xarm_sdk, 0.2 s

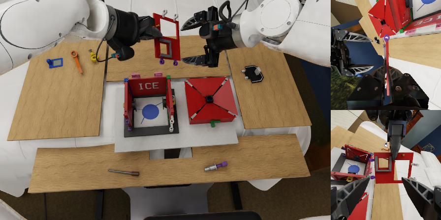R 516 -43 289, 34 71 -61, 87 2 50, 78. L 541 41 302, 37 -70 -61, 34 71 -62, 5. Camera 89 34 735, 44 -2 -90, -4 -100 0
right.set_servo_cartesian([515.8, -43.4, 288.7, 140.9, -37.7, 117.5])
right.set_gripper_position(806)
left.set_servo_cartesian([541.1, 41.1, 302.2, -134.7, 29.8, -178.5])
left.set_gripper_position(50)

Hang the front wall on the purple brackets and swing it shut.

right.set_servo_cartesian([512.3, -42.9, 286.9, 141.3, -38.0, 117.4])
left.set_servo_cartesian([539.0, 40.8, 303.3, -134.8, 29.9, -178.9])
left.set_gripper_position(0)
